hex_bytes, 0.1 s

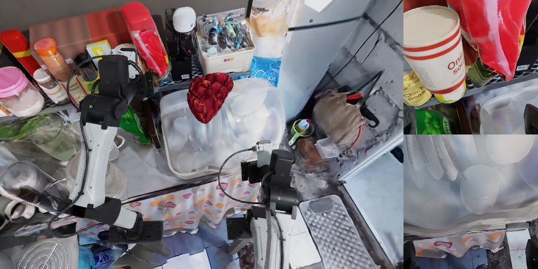R 182 759 353, -14 65 74, 98 0 18, 89. L -212 533 539, 0 46 89, 100 1 -1, 87. Camera 980, -1 85 52, 100 1 0

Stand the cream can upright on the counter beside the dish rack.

80080080080080080016B8057B88298278147EB1F5
